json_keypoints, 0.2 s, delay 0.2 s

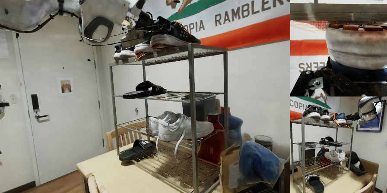R 650 -195 697, 97 -7 -24, 7 100 -1, 82. Camera 84 -655 524, 68 73 -12, 73 -68 -7
{"arm": {"points": [534.0, -187.2, 726.2, 646.7, -246.1, 697.5, 653.5, -144.3, 696.4]}}

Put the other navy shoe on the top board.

{"arm": {"points": [538.1, -191.7, 718.4, 651.8, -232.4, 690.1, 656.6, -169.4, 689.4]}}
